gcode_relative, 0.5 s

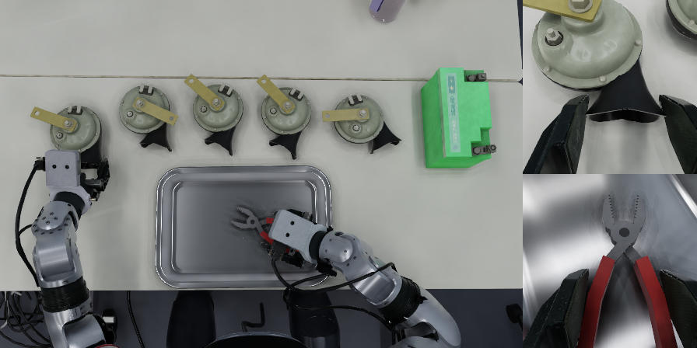R 213 -29 18, 30 68 -67, 91 -41 -1, 53. L 337 289 33, 77 -6 -64, -6 -100 1, 54. Camera 150 0 915, 18 -1 -98, -2 -100 1

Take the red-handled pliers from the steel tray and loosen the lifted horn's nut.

T1 G91 G1 X7.6 Y-8.3 Z50.3 A-0.4 B0.0 C-3.5 S47.6
T2 G91 G1 X-7.5 Y-36.7 Z57.1 A0.2 B0.0 C-5.5 S12.9
